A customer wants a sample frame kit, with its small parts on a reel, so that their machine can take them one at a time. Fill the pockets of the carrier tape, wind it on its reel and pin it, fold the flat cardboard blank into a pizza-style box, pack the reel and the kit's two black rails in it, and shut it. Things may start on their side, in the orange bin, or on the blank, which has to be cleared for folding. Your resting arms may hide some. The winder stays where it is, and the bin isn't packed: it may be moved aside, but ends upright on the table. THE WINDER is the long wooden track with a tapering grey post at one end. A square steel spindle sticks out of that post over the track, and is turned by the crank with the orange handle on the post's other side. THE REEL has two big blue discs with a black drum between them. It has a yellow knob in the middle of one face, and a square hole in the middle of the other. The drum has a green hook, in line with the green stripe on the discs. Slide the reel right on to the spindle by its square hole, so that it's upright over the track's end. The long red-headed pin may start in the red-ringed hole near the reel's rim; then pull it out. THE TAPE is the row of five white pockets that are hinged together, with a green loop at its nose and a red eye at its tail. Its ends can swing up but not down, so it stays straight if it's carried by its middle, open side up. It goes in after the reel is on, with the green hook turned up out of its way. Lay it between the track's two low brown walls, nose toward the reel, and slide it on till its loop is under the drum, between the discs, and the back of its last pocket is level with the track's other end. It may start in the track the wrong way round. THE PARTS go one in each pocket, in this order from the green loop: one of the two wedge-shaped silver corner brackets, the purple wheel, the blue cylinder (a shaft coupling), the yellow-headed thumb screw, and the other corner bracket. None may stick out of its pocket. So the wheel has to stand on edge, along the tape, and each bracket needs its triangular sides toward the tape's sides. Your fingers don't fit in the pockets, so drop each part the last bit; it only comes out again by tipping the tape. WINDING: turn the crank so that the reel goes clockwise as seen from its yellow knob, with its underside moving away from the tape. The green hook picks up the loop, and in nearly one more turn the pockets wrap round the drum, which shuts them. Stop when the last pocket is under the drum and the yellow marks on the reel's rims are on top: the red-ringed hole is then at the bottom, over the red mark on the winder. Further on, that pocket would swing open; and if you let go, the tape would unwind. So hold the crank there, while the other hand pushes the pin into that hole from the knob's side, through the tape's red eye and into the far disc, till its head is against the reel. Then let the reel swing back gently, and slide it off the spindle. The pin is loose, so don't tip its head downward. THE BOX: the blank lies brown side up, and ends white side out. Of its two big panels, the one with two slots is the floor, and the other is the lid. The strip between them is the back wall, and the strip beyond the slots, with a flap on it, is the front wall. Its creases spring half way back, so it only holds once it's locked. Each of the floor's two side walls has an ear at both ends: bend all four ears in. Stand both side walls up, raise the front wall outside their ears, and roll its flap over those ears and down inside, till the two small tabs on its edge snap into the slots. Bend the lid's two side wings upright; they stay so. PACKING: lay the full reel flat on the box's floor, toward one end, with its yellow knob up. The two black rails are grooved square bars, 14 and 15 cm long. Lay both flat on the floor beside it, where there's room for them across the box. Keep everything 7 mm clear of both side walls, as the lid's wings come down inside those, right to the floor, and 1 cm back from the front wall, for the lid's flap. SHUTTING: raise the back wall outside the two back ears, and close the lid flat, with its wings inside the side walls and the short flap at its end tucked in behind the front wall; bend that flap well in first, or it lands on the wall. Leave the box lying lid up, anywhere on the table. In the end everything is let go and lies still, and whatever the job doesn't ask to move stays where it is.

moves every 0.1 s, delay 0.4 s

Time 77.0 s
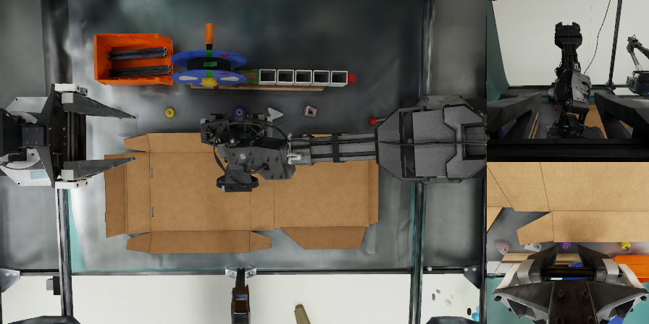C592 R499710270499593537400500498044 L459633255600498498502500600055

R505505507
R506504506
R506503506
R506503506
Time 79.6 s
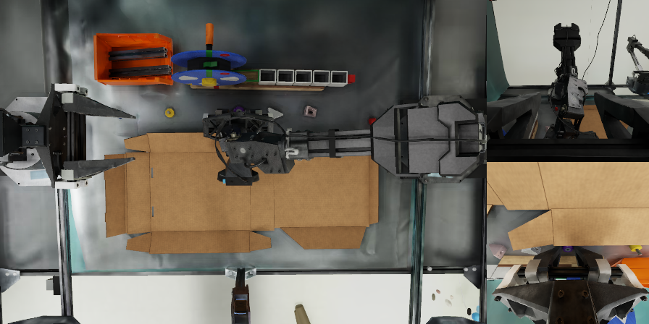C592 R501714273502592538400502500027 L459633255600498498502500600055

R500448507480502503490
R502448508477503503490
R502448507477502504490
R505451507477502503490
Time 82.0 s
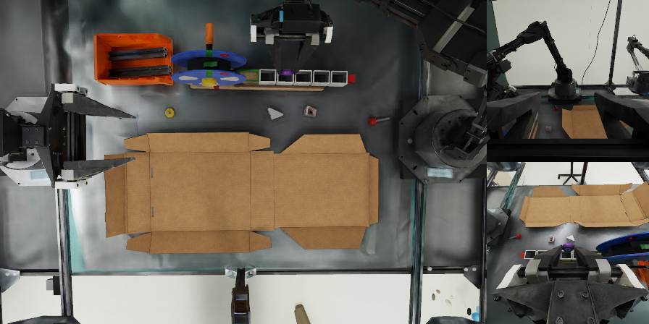C592 R525685290501562422400501500027 L459633255600498498502500600055

R500510500
R500509501
R501509500
R501509501
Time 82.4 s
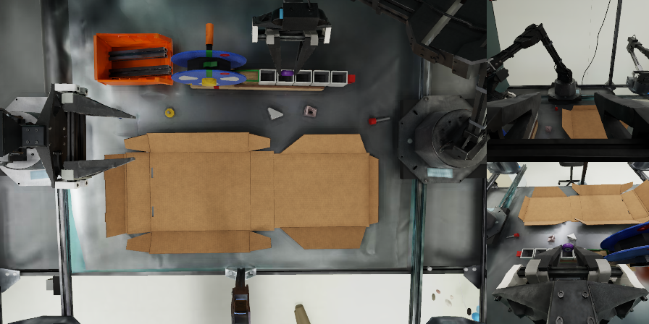C592 R526691291500558419400501500027 L459633255600498498502500600055

R501507501
R501504501
R501502501
hold
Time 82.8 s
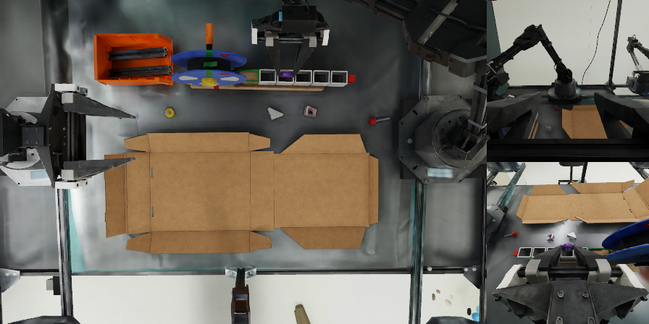C592 R526694291500558418400501501027 L459633255600498498502500600055

hold
hold
hold
hold
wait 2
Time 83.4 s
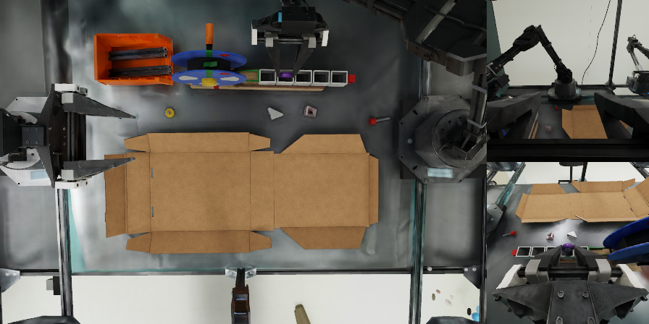C592 R526695291500557418400501501027 L459633255600498498502500600055

hold
R501502500
R502505500
R501505501
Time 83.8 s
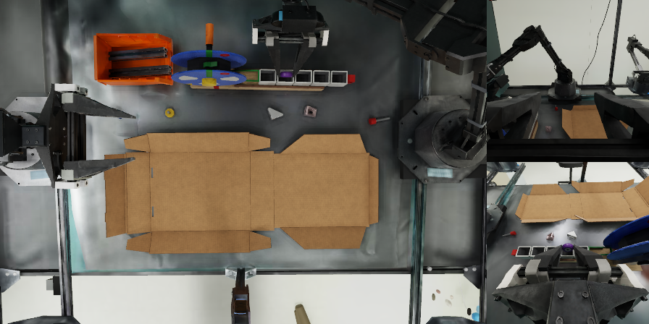C592 R526695291500557418400501501027 L459633255600498498502500600055

R501504501
R500501501
hold
hold
hold
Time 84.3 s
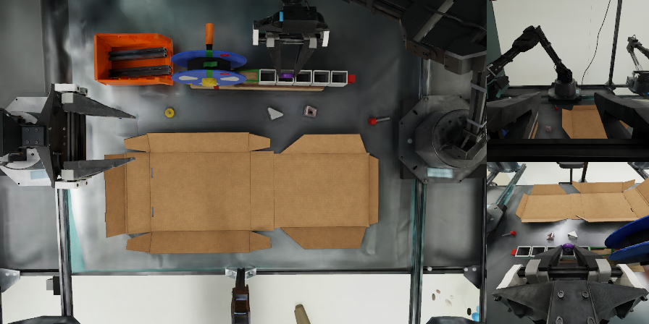C592 R526696291500556417400501501027 L459633255600498498502500600055

hold
R500504501
R500506501
R500508501
R500506500
R500504500
R500502500
hold
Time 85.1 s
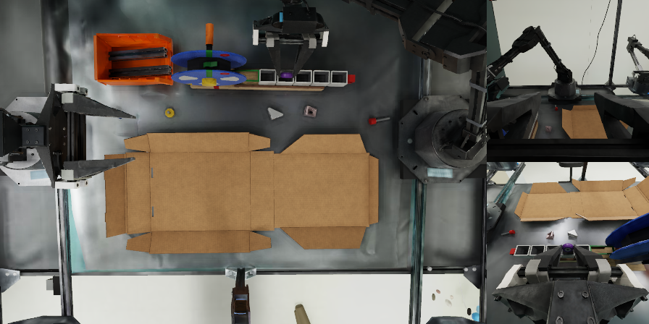C592 R526698291500557418400501501027 L459633255600498498502500600055

hold
hold
R500500499499500500514
R500500499499500500512
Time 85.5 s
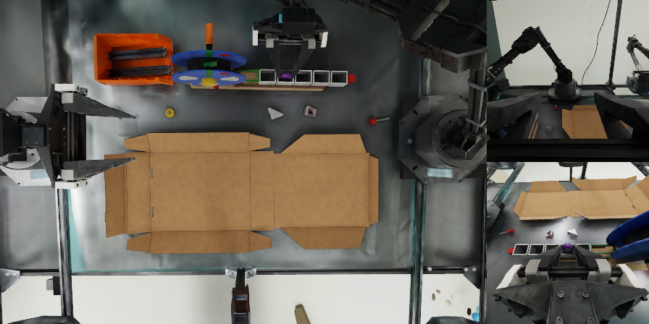C592 R526699291500557418400501501027 L459633255600498498502500600055

R501500500499500500509
hold
hold
hold
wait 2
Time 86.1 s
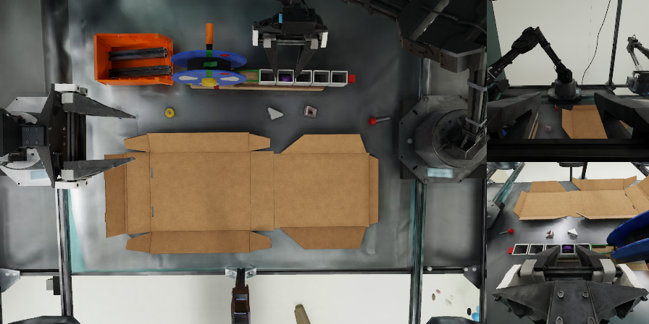C592 R526699291500556417400501501037 L459633255600498498502500600055

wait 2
R499482499502499500500
R500464499505498501500
R498462497512496503506
R496466497519494505506
R495477493523493505500
R496484490523493505500
R496490488523493505500
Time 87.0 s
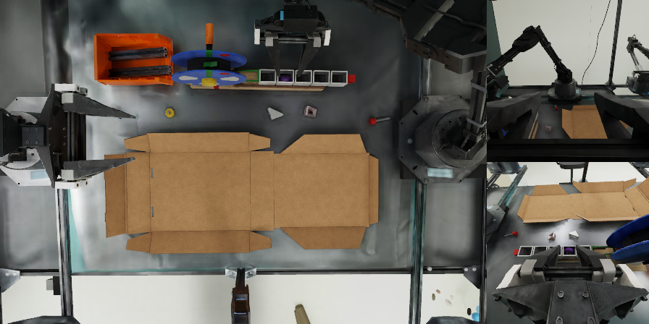C592 R527692292501559419400501500039 L459633255600498498502500600055

R497494487523493505500
R496499482524493505500
R496502479523493505500
R495508475523493505500
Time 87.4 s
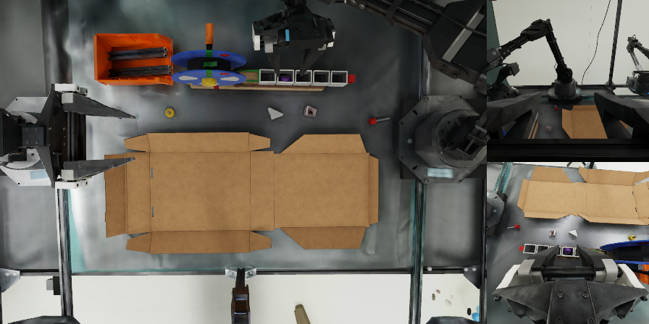C592 R526688290503575434400498492043 L459633255600498498502500600055

R494512472523493505500
R494516472523493505500
R494516474522493505500
R496510484515495504500
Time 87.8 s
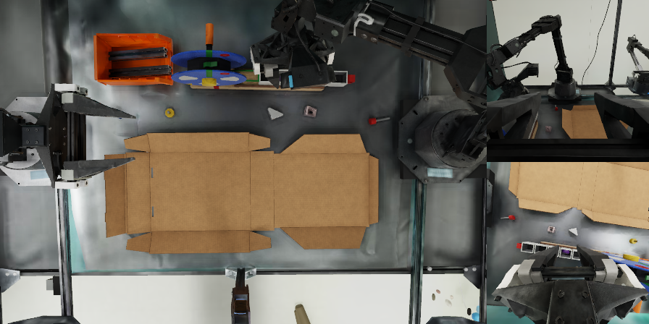C592 R526689284505590457401497484043 L459633255600498498502500600055

R496510489514495505500
R496510493514496505500
R496511491514496504500
R496506491510496503500
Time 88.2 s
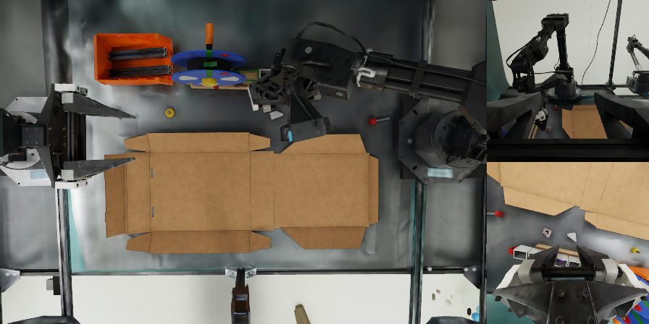C592 R524695275504598481403499475043 L459633255600498498502500600055

R496505494508496503500
R496505497508497503500
R496505497508497503500
R496505495508496503500
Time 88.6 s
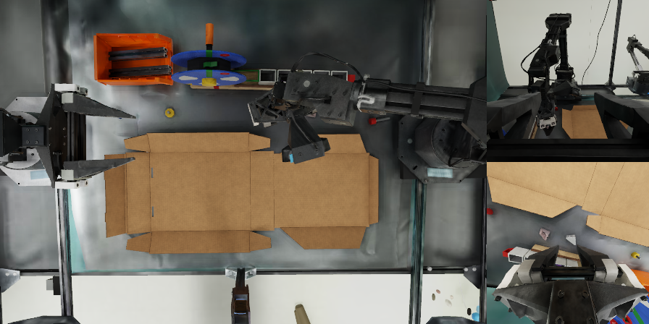C592 R524700271502600497404501471043 L459633255600498498502500600055

R496506495507496503500
R497506496507497503500
R497506497506497502500
R497503497504498502500
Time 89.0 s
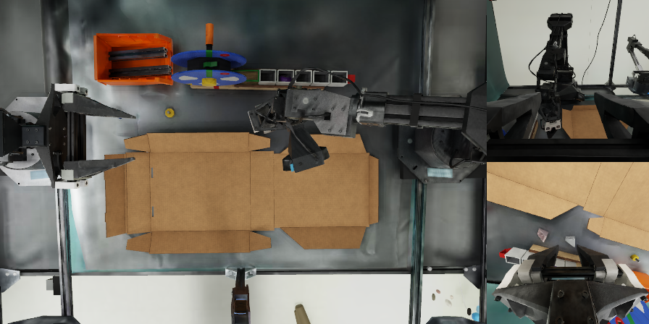C592 R524702271500600505405501469043 L459633255600498498502500600055

R497502498
R498502498
R497501498
R498501498
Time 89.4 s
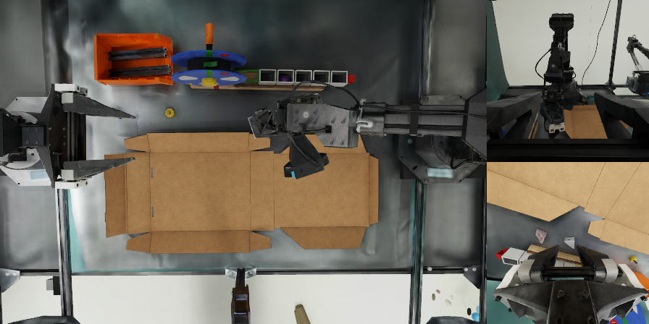C592 R524704270498599511406502467043 L459633255600498498502500600055

R497500498
R498501498
R499501498
hold
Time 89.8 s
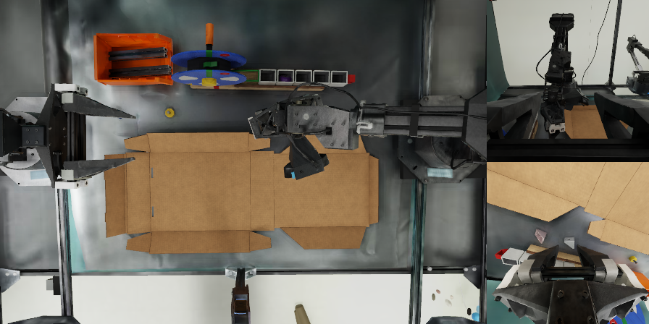C592 R524704270498599511406502467043 L459633255600498498502500600055

hold
hold
hold
R500506500
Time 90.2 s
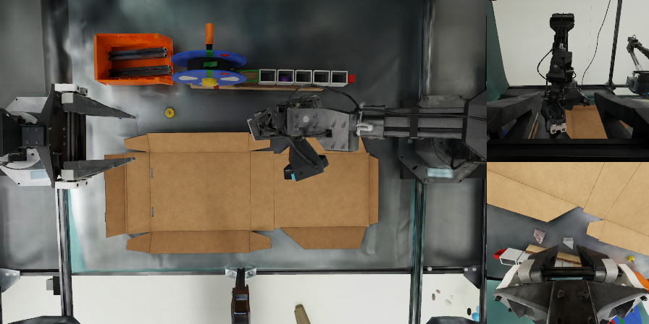C592 R523704270497599512406501466043 L459633255600498498502500600055

R499511500
R499515500
R499515501
R500513501
R500508501
R500507501
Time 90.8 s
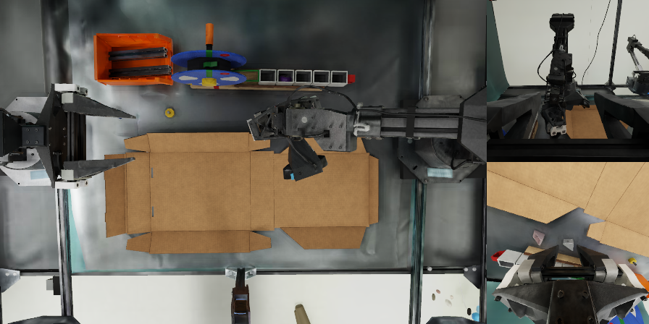C592 R523707270497599512406501466043 L459633255600498498502500600055

R500507502
R500508502
R500508502
R500509502
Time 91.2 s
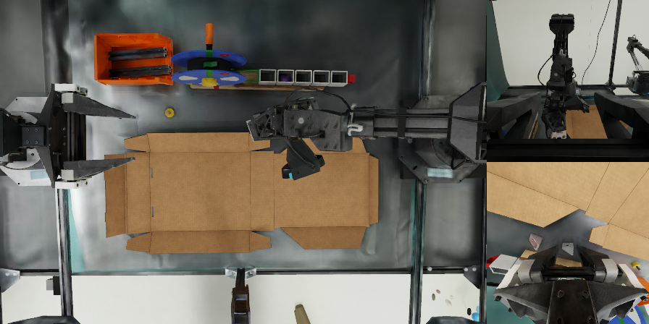C592 R523711270497599512406501466043 L459633255600498498502500600055

R500506503
R501503503
hold
R501500502
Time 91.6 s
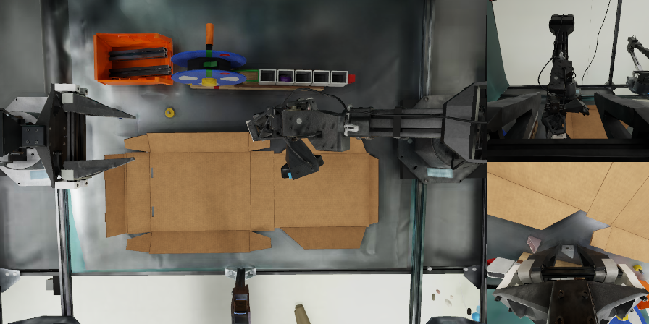C592 R523713270497599512406501466043 L459633255600498498502500600055

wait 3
R500500501500501500460
R500500501500501500460
R500500501500500500471
R500500501500500500473
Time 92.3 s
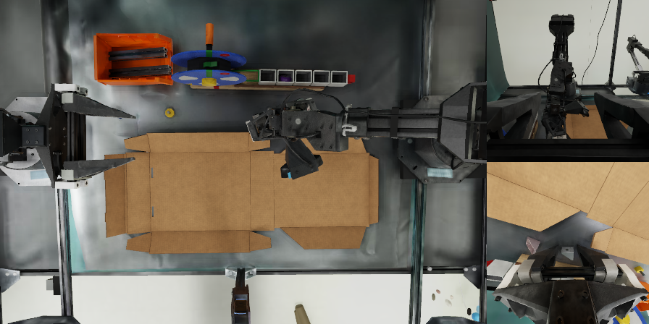C592 R523714270497599512406501466043 L459633255600498498502500600055

R500500501500500500473
R500500500500500500473
hold
hold
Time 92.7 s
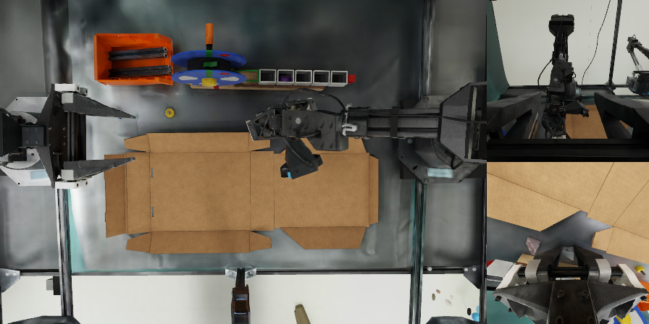C592 R523714270497599512406501467027 L459633255600498498502500600055

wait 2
R500490500
R500481500
R499470501502500500490
R496463503503500502490
R496457508509500502490
R497454512515500503490
R498452513518500502490
R498452512519499502490
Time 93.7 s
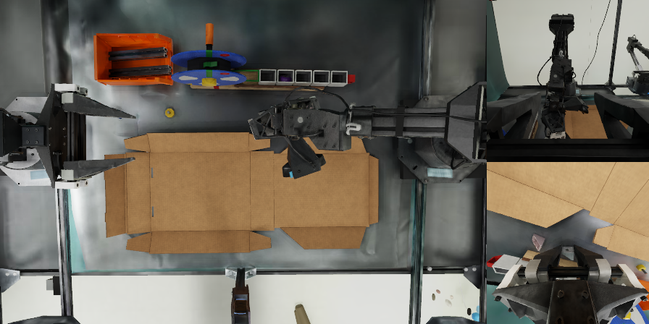C592 R524710271500599513406504467027 L459633255600498498502500600055

R497466508512522510490
R496480503505543519490
R495489500501555524490
R494490499499557525490
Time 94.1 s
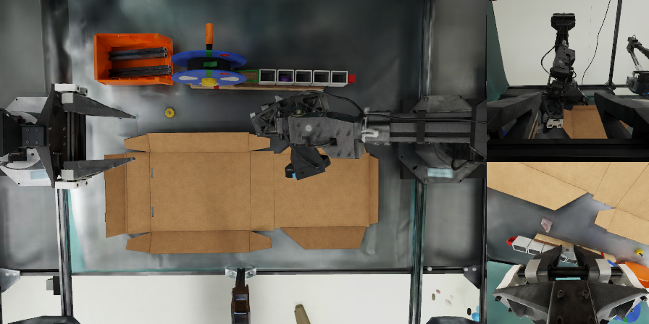C592 R525695276501595532405511470027 L459633255600498498502500600055

R495491499499557525490
R494491499499558526490
R494491499499558526490
R494491499499558526490
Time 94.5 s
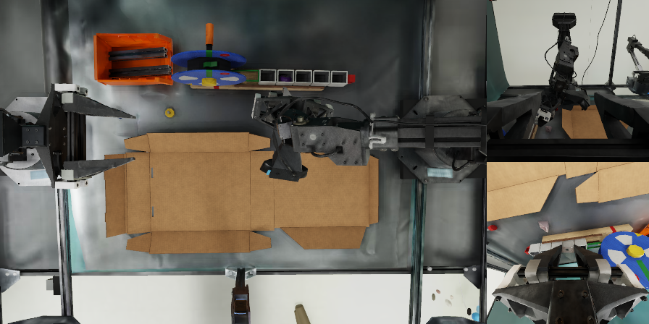C592 R526692277501593536403491524027 L459633255600498498502500600055

R494491500499558526490
R494491499499558526490
R495490500499558526490
R495490500499558526490
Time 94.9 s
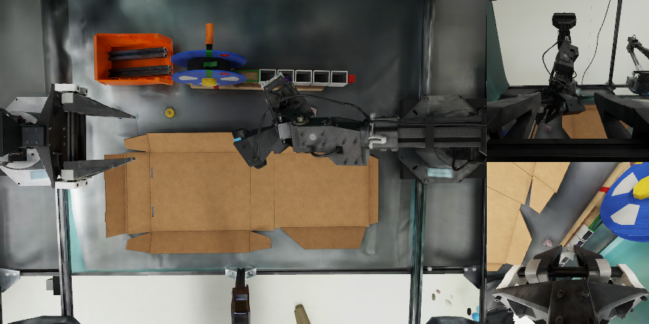C592 R526693276500593536462467586027 L459633255600498498502500600055

R495491500499558526490
R496492500499558526490
R497492501499558526490
R497493501499558525490
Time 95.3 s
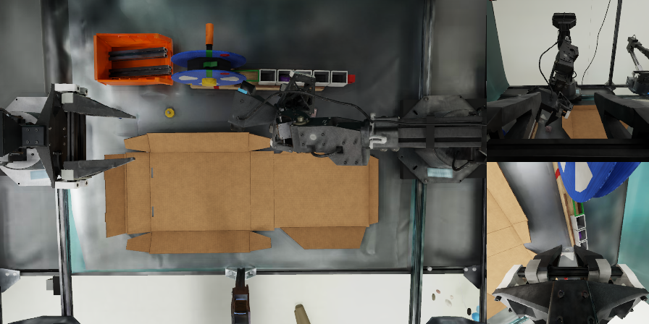C592 R526692276499593536543468584027 L459633255600498498502500600055

R495492505508536518490
R493492510517515510490
R492492511522503505490
R491494511524501502490
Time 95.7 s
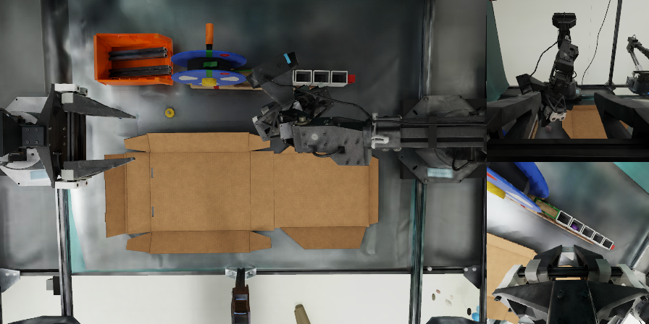C592 R525692276498593536592487537027 L459633255600498498502500600055

R492495512524501502490
R491494513524501502490
R490493513524501502490
R491493513525501502490
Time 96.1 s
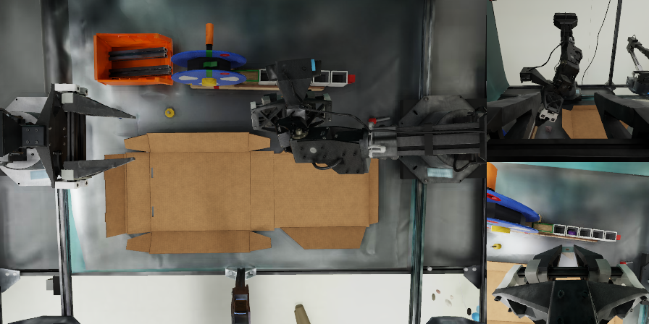C592 R523690279497585553599497511027 L459633255600498498502500600055

R490492513525502502490
R488491511525501503490
R488490511525501503490
R488490511525501503490
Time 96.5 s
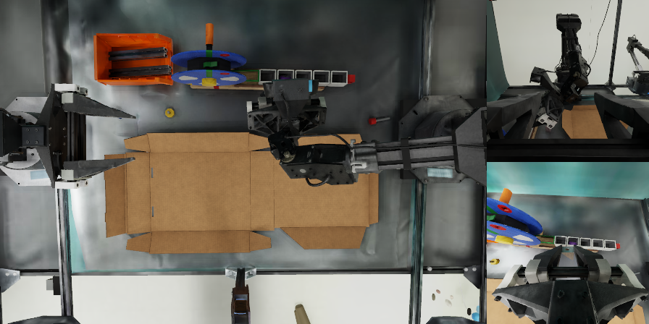C592 R522690285498564577600496505027 L459633255600498498502500600055

R488491510524501503490
R488491510524502504490
R490497506517501503490
R493500502510500503490
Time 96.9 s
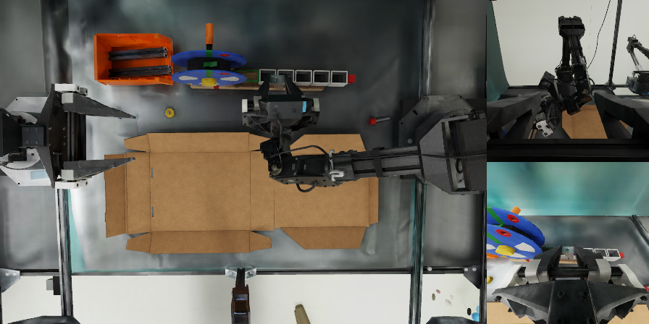C592 R519689290500540592600496501027 L459633255600498498502500600055

R494502500506499502490
R495502500504499502490
R495502500504499502490
R495502500504500502490
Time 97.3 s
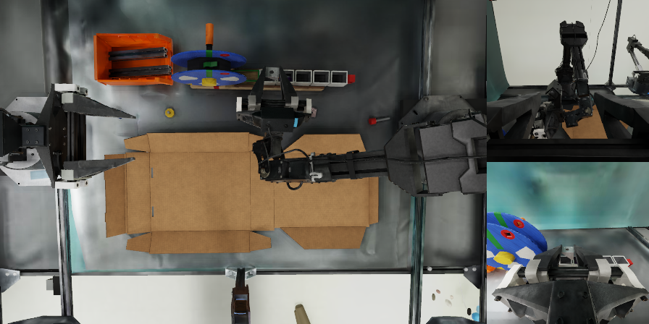C592 R517690293502520598600498498027 L459633255600498498502500600055

R496501500504500502490
R496498499503500502490
R496495499
R496494499
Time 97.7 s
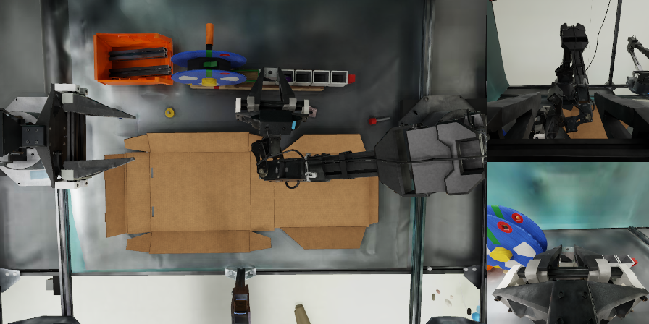C592 R517692293502518598600498499027 L459633255600498498502500600055

R496494499
R496494499
R497496499
R498497500
